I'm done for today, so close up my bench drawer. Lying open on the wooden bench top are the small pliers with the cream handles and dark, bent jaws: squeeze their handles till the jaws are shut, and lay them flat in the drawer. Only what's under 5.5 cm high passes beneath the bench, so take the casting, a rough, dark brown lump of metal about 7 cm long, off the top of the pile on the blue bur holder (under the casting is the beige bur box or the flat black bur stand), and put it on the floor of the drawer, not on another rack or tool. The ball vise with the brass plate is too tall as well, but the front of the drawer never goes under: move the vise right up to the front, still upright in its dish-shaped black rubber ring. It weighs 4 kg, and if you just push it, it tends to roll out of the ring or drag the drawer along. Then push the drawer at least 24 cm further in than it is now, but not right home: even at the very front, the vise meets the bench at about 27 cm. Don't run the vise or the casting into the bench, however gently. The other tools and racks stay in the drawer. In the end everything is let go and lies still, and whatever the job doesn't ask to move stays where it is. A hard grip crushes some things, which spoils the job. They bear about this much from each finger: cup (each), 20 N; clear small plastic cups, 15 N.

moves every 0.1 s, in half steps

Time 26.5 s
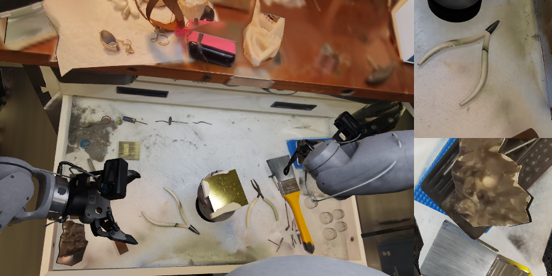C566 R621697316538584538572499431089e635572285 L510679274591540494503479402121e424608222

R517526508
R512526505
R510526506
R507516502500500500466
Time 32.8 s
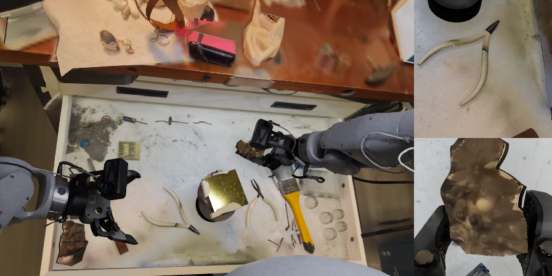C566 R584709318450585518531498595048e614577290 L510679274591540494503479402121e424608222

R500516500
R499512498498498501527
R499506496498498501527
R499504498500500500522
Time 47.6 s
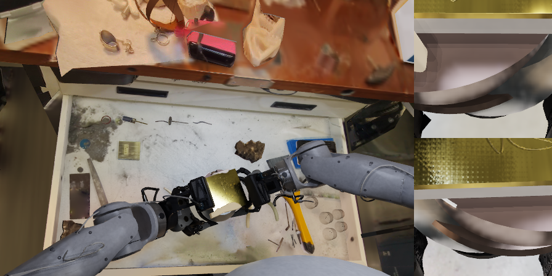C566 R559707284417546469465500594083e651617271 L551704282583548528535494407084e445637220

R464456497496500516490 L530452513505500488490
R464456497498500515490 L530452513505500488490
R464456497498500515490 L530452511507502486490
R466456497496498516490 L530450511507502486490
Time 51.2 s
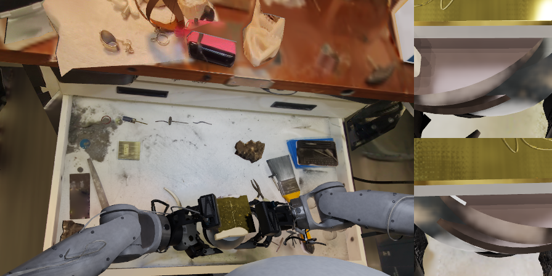C566 R564706265413545481487515598083e664614260 L556704265588548503515479404084e445637222

R475464469497510511490 L537450477502514483490e508508500
R473464470499512513490 L537450476502516483490e509508502
R475464476497506513490 L537450482500512484490
R474464480499506513490 L537450484500510484490
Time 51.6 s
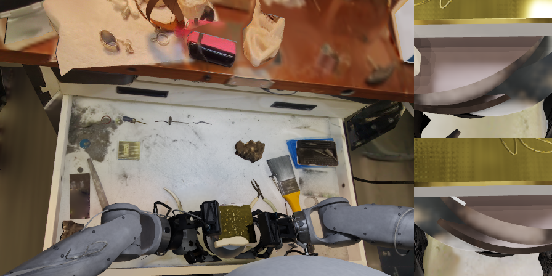C566 R564706261411545488494515599083e667614257 L556704261588548496507478403084e446637222

R474464480499508513490 L537450484502510483490
R474464480499504513490 L537450484500508484490
R474464486499502511490 L536450488500504484490
R471464493501500512490 L536450494502504485490
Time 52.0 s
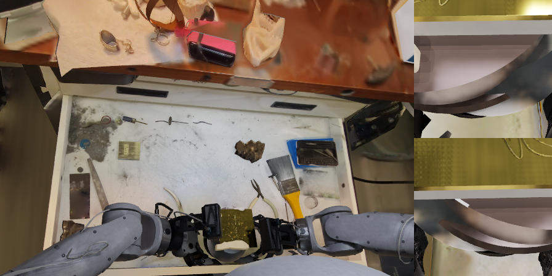C566 R564706259411545492498514599082e668614254 L556704260588548493504479402084e445637222

R471464493501498512490 L536450494504504484490
R470464498511498511490 L535452499512502484490
R471464502520498511490 L536452505520502482490
R471462506520496511490 L536450509520502480490
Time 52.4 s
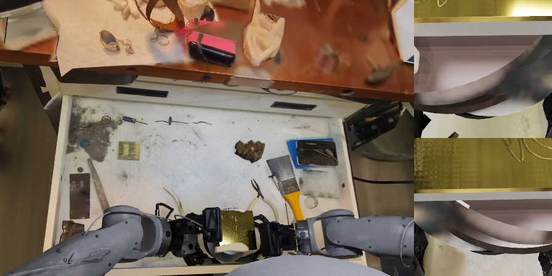C566 R565707260412547496498504600082e669613254 L557704261588548497503488401084e445637222

R470464510517496510490 L534450511518502481490
R469466508509498510490 L534452510511500480490
R470468504503498512490 L535454507504500482490
R474474503501498510490 L530462504502502485490
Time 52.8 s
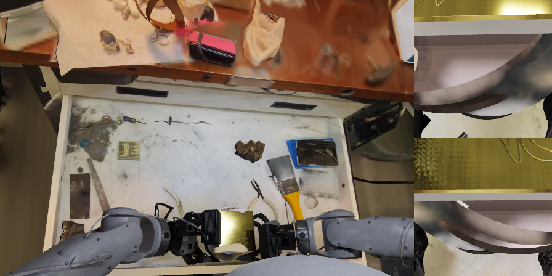C566 R565707261412548498497499600082e669613254 L557705262588547500503494400084e445637222

R480478501500498508490 L526468503501502487490
R484486502500498506490 L520476505502500491490
R490492503501500504490 L514484505503500495490
R497496503 L507490504501500498490
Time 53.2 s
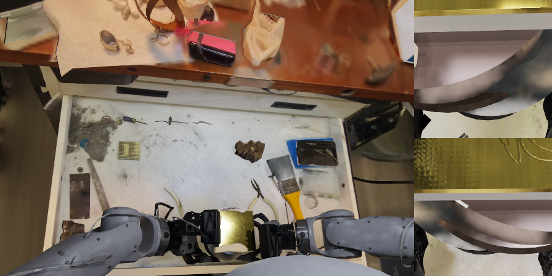C566 R565707261412547498497500600082e669614254 L557705262589546500503494400084e446638222

R501502502500500500490 L503496503502500499490
R503502503500500500517 L501498504502500499515
R503502503499500498517 L501498502502500499515
R510502506499500498518 L493498506500500500517
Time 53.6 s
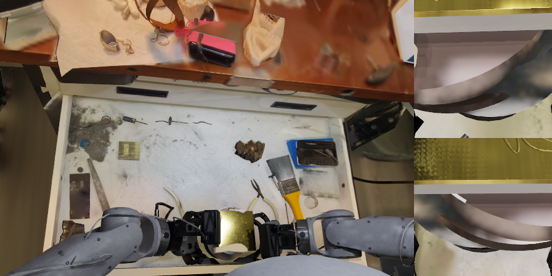C566 R565708261412547497497500600097e669614254 L557705262589546500503494400097e445637222

R513500509500500500507 L488500508500500500507
R516498512501500504507 L481496513501500502507
R518494514502500506505 L478492516502500506505
R520490511 L479482516
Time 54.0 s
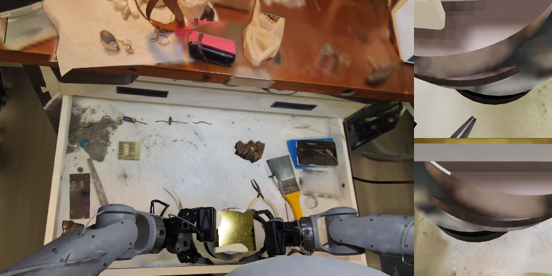C566 R568707263411545497497500600105e670613253 L553704263588548500503494400105e444636223

R522484511 L482478511
R521474509 L479472508
R522466506 L477466506
R526460505 L474460505500500500515e477478485
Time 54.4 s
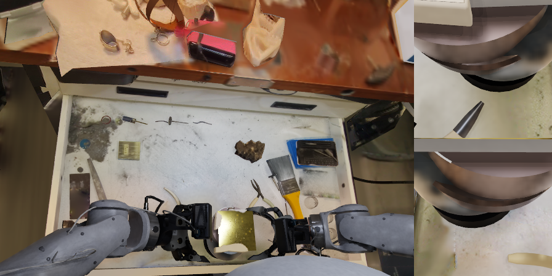C566 R572702264411545497496500600105e673608250 L549699264588548500503495400108e440632222

R528460505 L472460503500500500515e475476484
R528458505 L472456503500500500510
R528456505 L473456501
R524456506 L478456502
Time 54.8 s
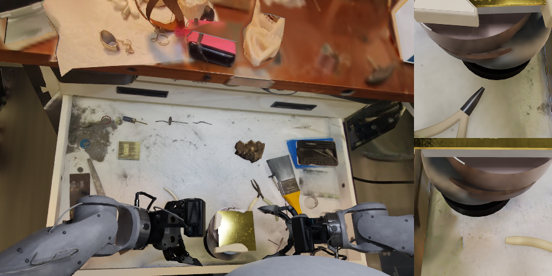C566 R577693264411545497496500600105e678602244 L544690264588548499503494400120e435627220

R521456507 L480456501
R512472505 L488472501
R503488505 L496490499
hold
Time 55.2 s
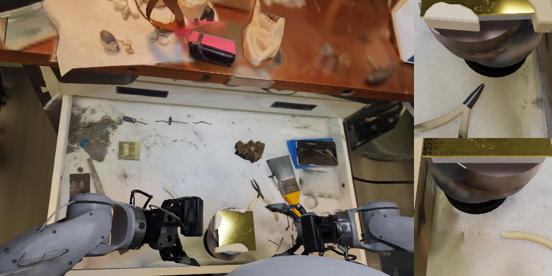C566 R579689264411545497497500600105e680599239 L542686264588548499503494400120e432623220

hold
hold
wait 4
R510500489500512500460
R520500476500522500460
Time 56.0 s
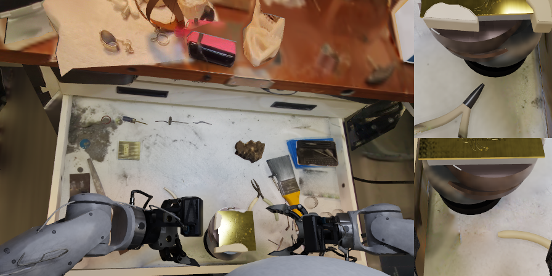C566 R580688264411545503502498600084e681598236 L542686264588548499502494400120e432623220

R532504456498530499460
R536502451498534499460
R537502446496536499460
R537500446496538499460
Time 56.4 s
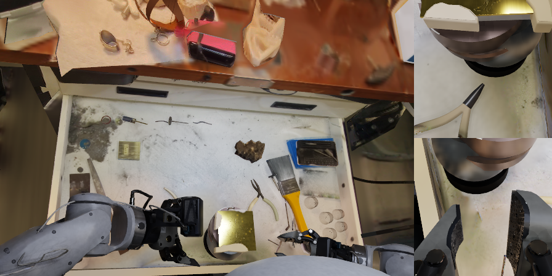C566 R587689256414545525526497596024e684594223 L542686264588548499502494400120e432623220

R537502444496538499469
R537502444496538499484
R537506444496536499500
R535510445496536499500
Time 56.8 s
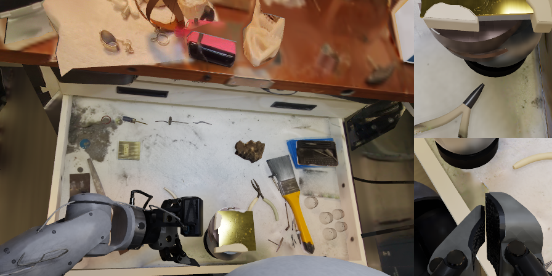C566 R594689248425546547552497585000e684592217 L542686264588548499502494400120e432623220

R535520445496536499500
R532530444496534499500
R527548447494528500500
R519562449494524500500
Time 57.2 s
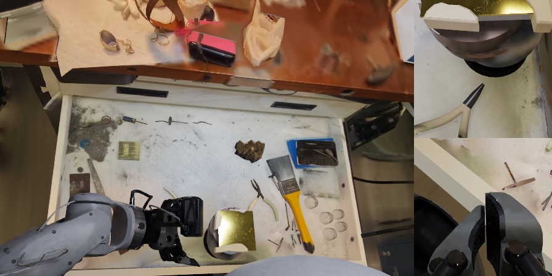C566 R603695241441547566573497568000e682601225 L542686264588548499502494400120e432623220

R505542464496510501500
R498544471497506503500
R513560486500514500500
R504546484500508500500
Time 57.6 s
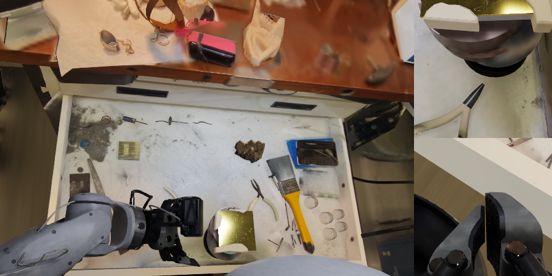C566 R605705237447548570579497561000e678614230 L542686264588548499502494400120e432623220

R498530492498502501500
R503532510498504501500e492520492
R500532523e494516493
R499526527
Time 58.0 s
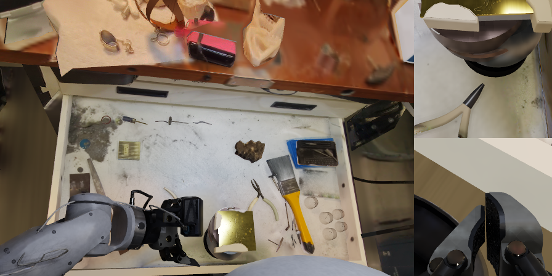C566 R605711240448548571580498560000e676618229 L542686264588548499502494400120e432623220

R500514523
R499504519
R500500515502500499500
R500498515504500499500
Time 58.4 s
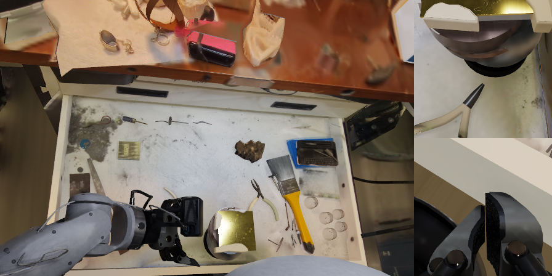C566 R605713242448549571580498560000e676618230 L542686264588548499502494400120e432623220

R499496521
R499494525506502500500
R501492533508502500500
R500492539508502500500
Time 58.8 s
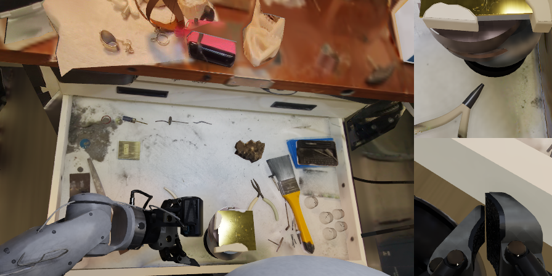C566 R605713243448549570580498560000e676618230 L542686264588548499502494400120e432623220

R500492548508502500500
R500490554508504500500
R501490558508502500500
R499490558509502502500
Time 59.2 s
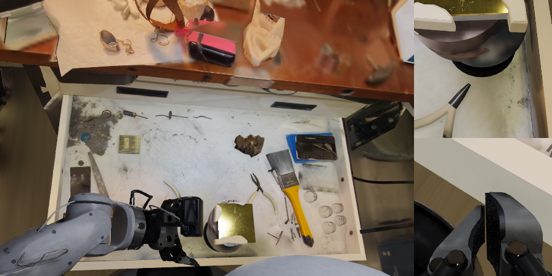C566 R605713247448549570580498560000e676617231 L542686264588548499502494400120e432623220

R500490562511502501500
R500490562510502499500
R502490568510502499500
R501490572508504500500e504488501
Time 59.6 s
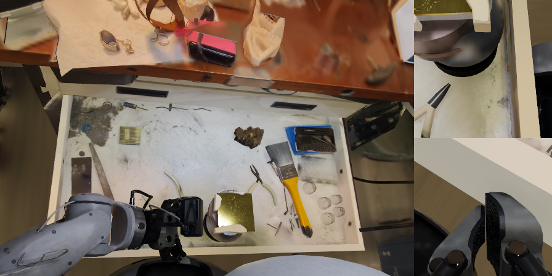C566 R605713253448549570580498560000e677615232 L542686264588548499502494400120e432623220

R501488574508504500500e504488501
R503488572508504500500
R502486570510502499500
R503486572510502499500
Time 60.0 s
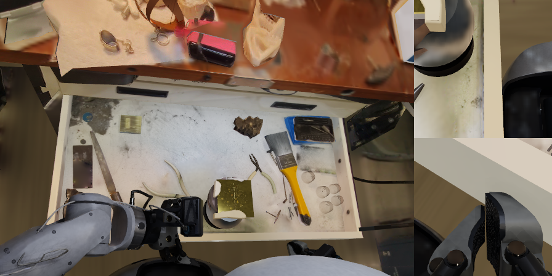C566 R604713261449549570580498560000e677614233 L542686264588548499502494400120e432623220

R503486574510502499500
R504486576510502499500
R504486576510502499500
R503486574510504499500
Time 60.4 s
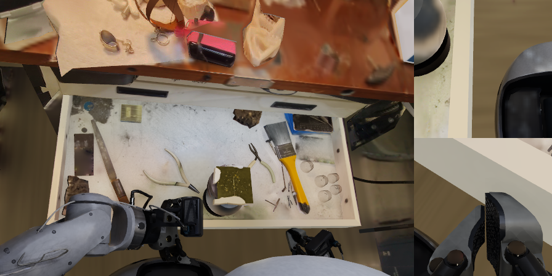C566 R604713268448549570580498560000e677613234 L542686264588548499502494400120e432623220

R504486576510504499500
R504484576510502499500
R504484576510502499500
R506484575510504499500
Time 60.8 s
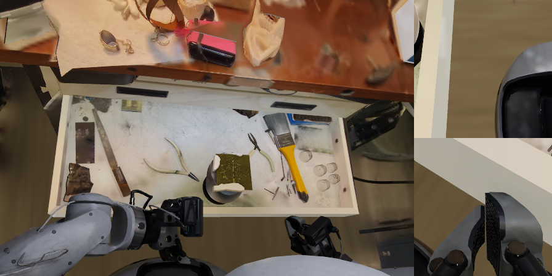C566 R604713276448549570580499560000e677612236 L542686264588548499502494400120e432623220

R506484575510504499500
R506484577510504499500
R506484577510504499500
R506484577510502499500
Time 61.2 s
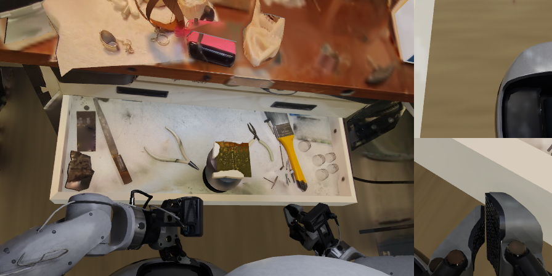C566 R604713283448549571580499560000e677612238 L542686264588548499502494400120e432623220

R506482577510502497500
R508482577510504497500
R508482577510504499500
R506482577510504499500
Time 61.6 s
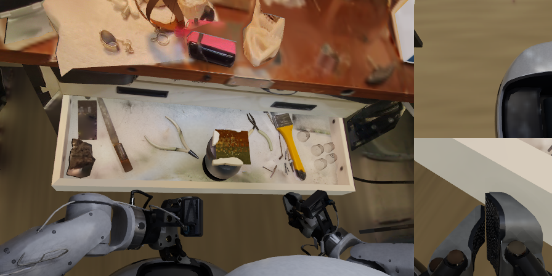C566 R604713291448549570580499560000e676612240 L542686264588548499502494400120e432623220

R507482579510504499500
R507482579510504499500
R509480570510504497500
R508480562510504497500
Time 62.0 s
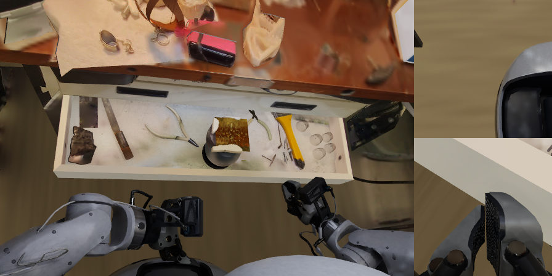C566 R604713298449549571580498560000e675612243 L542686264588548499502494400120e432623220

R507482556508504500500
R508482554508504500500
R508482552508504500500
R507482550508504500500
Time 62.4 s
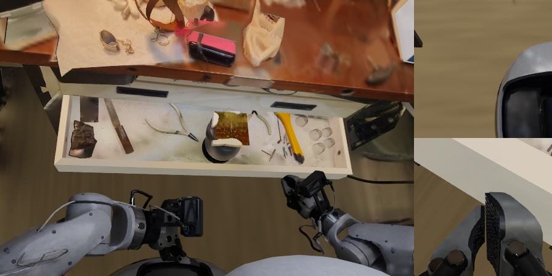C566 R604713302448549571580499560000e674612244 L542686264588548499502494400120e432623220

R509482549510504499500
R509482549510504499500
R508482545508504498500
R509482541508504498500
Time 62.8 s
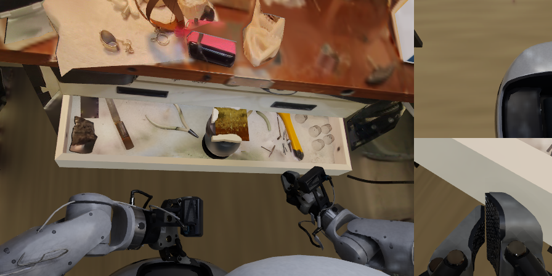C566 R604713305449549571580498560000e674612245 L542686264588548499502494400120e432623220

R507482535508504500500
R509482533508504500500
R508482531508504500500
R508482531508504500500
R508482531508504500500
R508482531508504500500
R508482531508504500500
R507482502506502500500
R505480472504500501500
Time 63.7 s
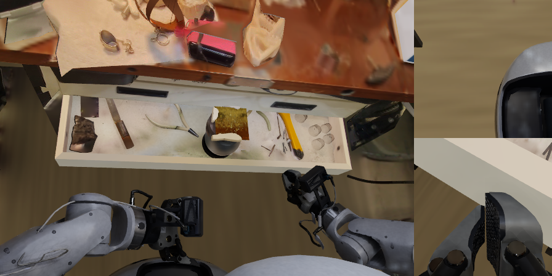C566 R604711305449547572581497559000e675611244 L542686264588548499502494400120e432623220

R501488473
R503474449496500499540
R505446432496500499540
R512424428498500501540
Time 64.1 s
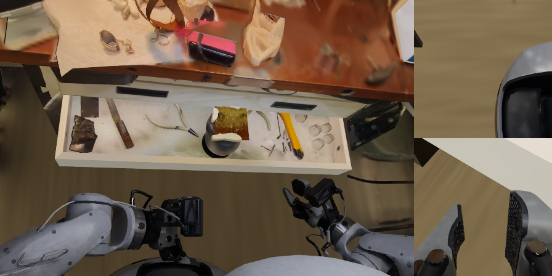C566 R604703294448548571580498560036e679605236 L542686264588548499502494400120e432623220

R517414441500502500540
R519420454500502500540
R516430460500502500540
R513462478500504500540
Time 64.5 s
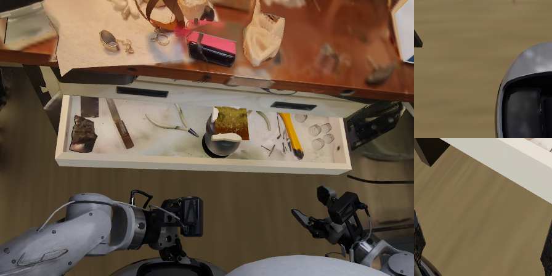C566 R606688285448548571580498560093e684594222 L542686264588548499502494400120e432623220

R509488494500504500535
R502500499500500500520
R500500500500500500507
hold
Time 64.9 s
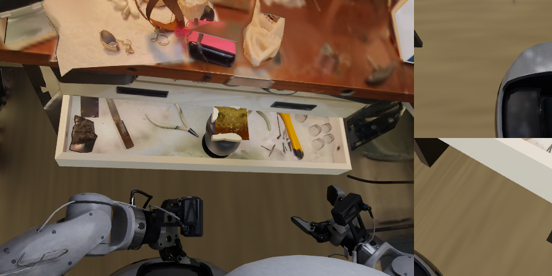C566 R607688285448548571580498560120e684593220 L542686264588548499502494400120e432623220

hold
hold
hold
hold
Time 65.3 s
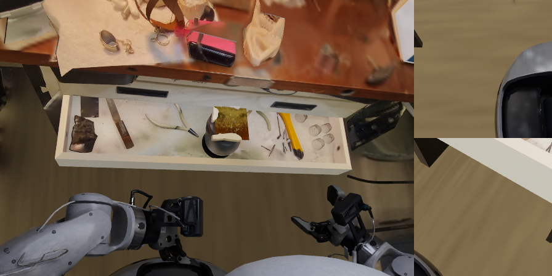C566 R607688285449548571580498560120e684593220 L542686264588548499502494400120e432623220

hold
hold
hold
hold
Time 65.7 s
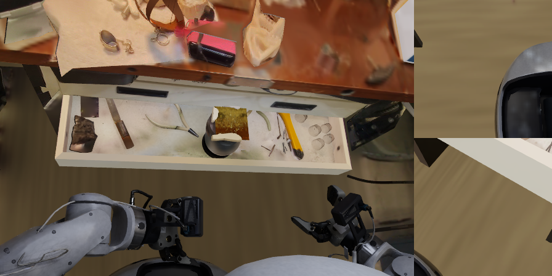C566 R607688285449548571580498559120e684593220 L542686264588548499502494400120e432623220

hold
hold
hold
hold
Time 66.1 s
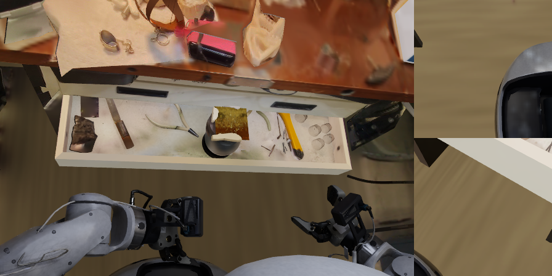C566 R607688285449548571580498559120e684593220 L542686264588548499502494400120e432623220

done
